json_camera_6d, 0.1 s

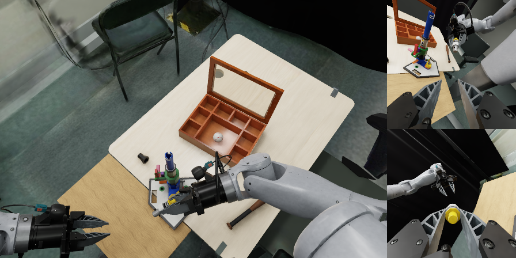R -71 196 659, -95 33 -1, -6 -16 99, 24. L -215 247 647, 87 12 48, 38 46 -80, 33. Camera 902, 0 -47 -88
{"right": {"position": [-0.071, 0.196, 0.659], "rotation": [-0.319, -0.933, -0.168, -0.063, -0.156, 0.986], "gripper": 0.024}, "left": {"position": [-0.215, 0.247, 0.647], "rotation": [0.320, -0.880, -0.351, 0.378, 0.458, -0.805], "gripper": 0.033}}

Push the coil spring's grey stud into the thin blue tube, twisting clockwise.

{"right": {"position": [-0.063, 0.182, 0.656], "rotation": [-0.345, -0.881, -0.324, -0.157, -0.286, 0.945], "gripper": 0.000}, "left": {"position": [-0.211, 0.243, 0.649], "rotation": [0.308, -0.876, -0.371, 0.390, 0.472, -0.791], "gripper": 0.044}}
